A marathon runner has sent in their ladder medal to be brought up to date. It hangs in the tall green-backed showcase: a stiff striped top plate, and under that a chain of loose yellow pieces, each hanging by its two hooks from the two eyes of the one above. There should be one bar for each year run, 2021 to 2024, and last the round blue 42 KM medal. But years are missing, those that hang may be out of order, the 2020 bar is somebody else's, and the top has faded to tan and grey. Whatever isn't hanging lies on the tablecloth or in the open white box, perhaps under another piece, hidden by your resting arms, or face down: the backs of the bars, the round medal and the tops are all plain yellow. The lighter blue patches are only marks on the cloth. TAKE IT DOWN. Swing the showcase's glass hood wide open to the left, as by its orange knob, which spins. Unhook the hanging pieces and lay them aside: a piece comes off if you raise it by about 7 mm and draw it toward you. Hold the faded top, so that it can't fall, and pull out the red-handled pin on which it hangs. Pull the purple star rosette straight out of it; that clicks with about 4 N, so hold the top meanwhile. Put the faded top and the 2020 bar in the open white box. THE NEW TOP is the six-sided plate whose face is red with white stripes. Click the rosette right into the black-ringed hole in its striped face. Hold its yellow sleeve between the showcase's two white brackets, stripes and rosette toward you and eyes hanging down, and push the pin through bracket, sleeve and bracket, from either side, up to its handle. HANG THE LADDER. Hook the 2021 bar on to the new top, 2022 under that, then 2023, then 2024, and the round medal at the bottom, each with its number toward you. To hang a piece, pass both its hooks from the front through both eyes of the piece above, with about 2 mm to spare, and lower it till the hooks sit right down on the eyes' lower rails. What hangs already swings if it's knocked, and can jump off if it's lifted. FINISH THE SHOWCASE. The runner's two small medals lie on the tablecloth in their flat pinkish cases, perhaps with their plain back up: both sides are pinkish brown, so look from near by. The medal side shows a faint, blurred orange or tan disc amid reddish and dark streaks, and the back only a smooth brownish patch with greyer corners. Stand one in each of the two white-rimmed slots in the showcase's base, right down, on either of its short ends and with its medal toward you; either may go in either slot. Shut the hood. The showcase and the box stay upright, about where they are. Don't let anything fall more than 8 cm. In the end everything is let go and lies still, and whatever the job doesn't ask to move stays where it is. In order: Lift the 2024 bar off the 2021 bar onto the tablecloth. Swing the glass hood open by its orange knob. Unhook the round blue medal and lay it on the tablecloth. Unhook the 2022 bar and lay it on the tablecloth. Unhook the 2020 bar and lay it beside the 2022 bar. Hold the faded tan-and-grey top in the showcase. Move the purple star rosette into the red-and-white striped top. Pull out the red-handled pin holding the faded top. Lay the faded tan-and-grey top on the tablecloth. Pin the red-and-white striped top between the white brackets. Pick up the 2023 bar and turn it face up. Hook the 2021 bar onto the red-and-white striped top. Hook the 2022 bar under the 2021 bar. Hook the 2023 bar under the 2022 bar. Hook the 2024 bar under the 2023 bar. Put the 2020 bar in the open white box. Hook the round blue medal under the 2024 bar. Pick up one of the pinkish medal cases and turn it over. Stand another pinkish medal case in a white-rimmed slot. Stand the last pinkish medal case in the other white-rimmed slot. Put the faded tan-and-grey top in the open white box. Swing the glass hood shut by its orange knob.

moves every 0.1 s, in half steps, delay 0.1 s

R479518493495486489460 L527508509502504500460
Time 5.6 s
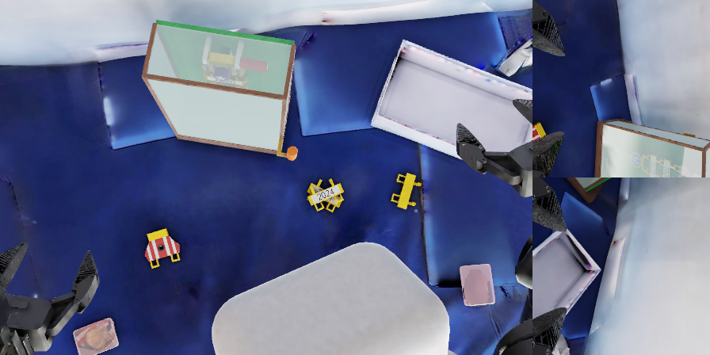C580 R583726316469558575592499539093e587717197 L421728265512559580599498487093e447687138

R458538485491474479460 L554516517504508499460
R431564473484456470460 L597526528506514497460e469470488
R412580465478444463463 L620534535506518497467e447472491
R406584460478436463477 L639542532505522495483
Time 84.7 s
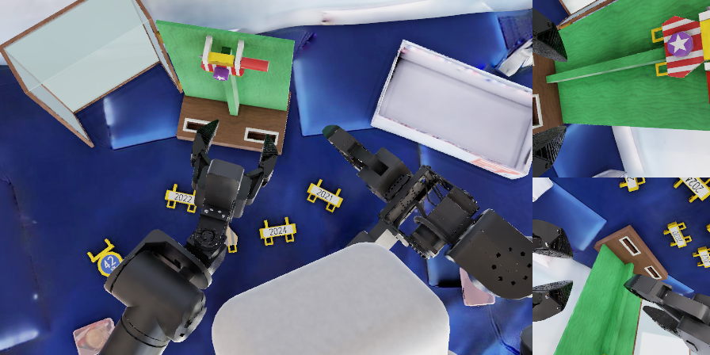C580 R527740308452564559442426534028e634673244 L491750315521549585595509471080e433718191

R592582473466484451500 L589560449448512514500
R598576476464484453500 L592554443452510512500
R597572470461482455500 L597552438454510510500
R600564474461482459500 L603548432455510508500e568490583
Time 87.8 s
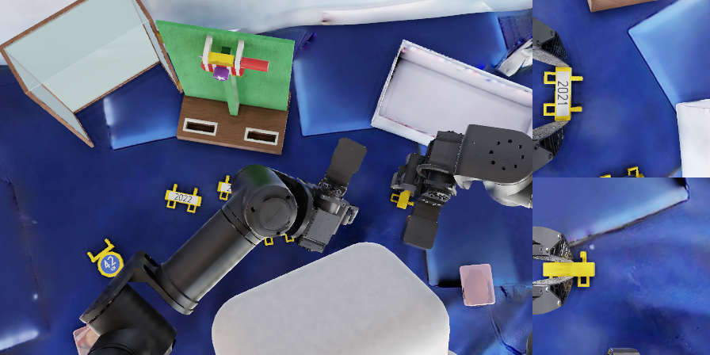C580 R566784292499600500405499531017e629675252 L528786291516594530589499454068e453716231

R500474500 L498474500
R502446500 L498446500
R501434508 L486414516519496492490
R499438508 L470396526536492486490e424506466
R497464506 L442404531552488484490e383502441
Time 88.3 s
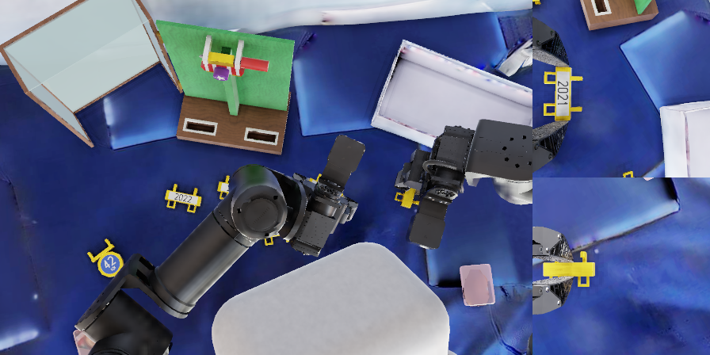C580 R566775291499600500405500531017e632671251 L525773293518591539590501456068e449717228

R499486506 L431414534565488482490
R502496502 L431422521565492480490
R500496502 L431422517563492482490
R500496502 L429424519561492482490
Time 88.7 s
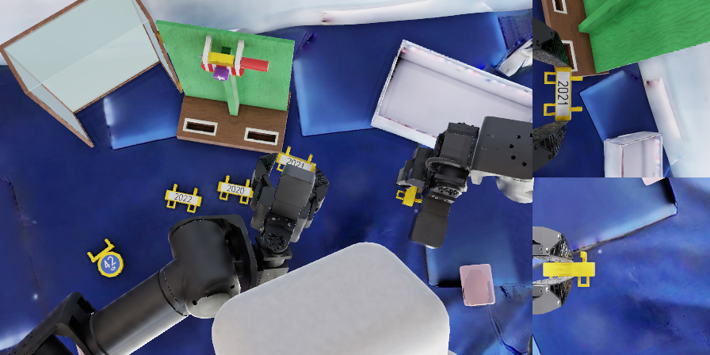C580 R566772291499600500405499531017e632670251 L510754303522559578595507468068e425714213

R499496504 L431430519559494479490
L429434523561492480490e464478431
L424440525561492482490e495496447
L422442526559492481490
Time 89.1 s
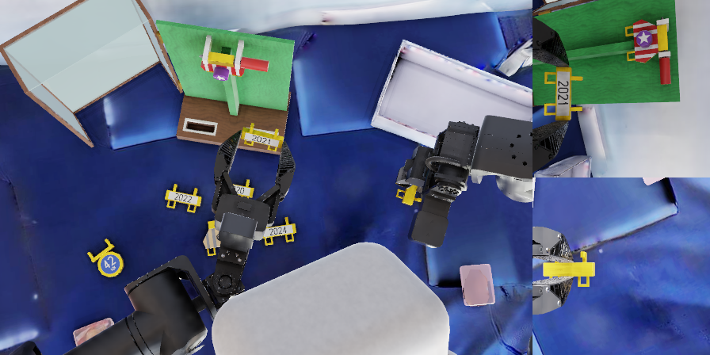C580 R566772292499600500405499531017e632670251 L496735309523512597597505477068e413709200

L419438534561492482490
L443452549548494484490
L462466564534494490490
L486478565517496494490
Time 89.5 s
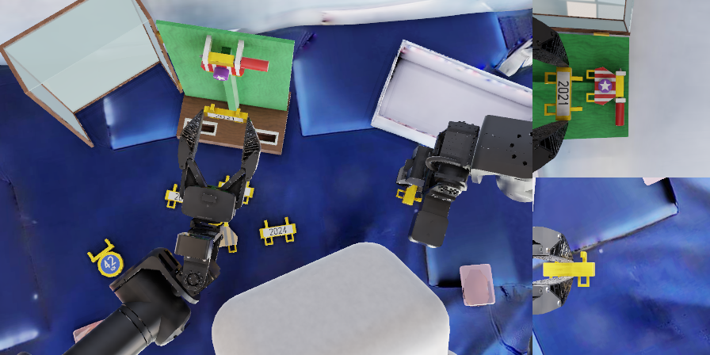C580 R566772292499600500405499531018e632670251 L483723317518472594598500482068e418712201

L503492559e536516531
L508494531e523510511
L500496512
hold
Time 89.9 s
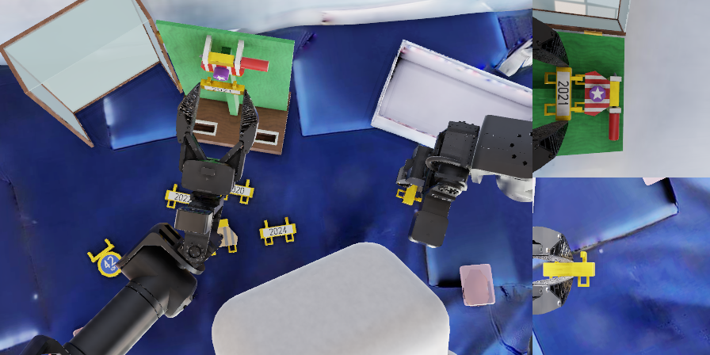C580 R566772292499600500405499531018e632670251 L482721326516467593599499483068e424715206

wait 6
L501500504500502502490
L501500508
L499498508
L499500508
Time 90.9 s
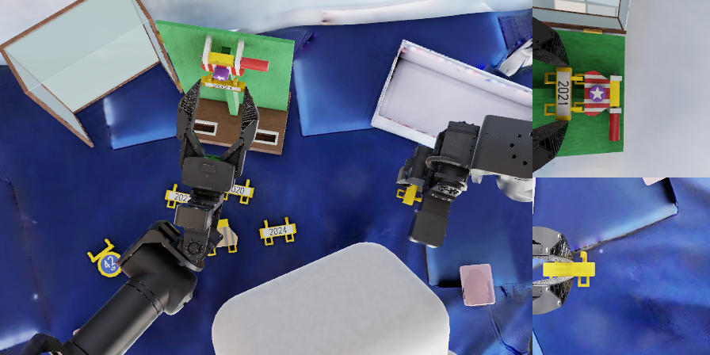C580 R566772292499600500405499531018e632670251 L483721327517467593598500482068e424715207

L501500508502502500490
L501500506
hold
hold
